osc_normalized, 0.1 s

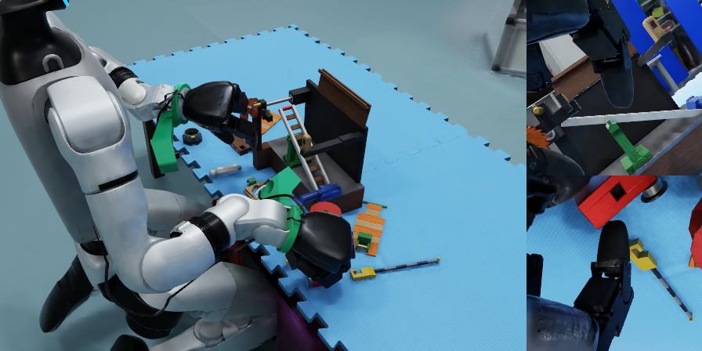R 275 -249 31, 3 8 -100, 93 -37 0, 29, tips 6 67 126, 3 105 119, -42 46 51. L 278 -3 125, 58 -5 -81, -31 91 -28, 51, tips -8 -57 130, -9 -116 125, -46 -48 60. Camera -94 -681 655, 41 67 -62, 85 -53 0

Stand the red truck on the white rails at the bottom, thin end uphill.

[0.000, 0.000, 0.000, 0.006, 0.004, 0.005, 1.00, 0.006, 0.030, -0.008, 0.005, -0.020, -0.006, 0.000, 0.000, 0.000, 0.000, 0.000, 0.000, 0.000, 0.000, 0.000, -0.19, 0.000, 0.000, 0.000, 0.000, 0.000, 0.000, 0.000, 0.000, 0.000]
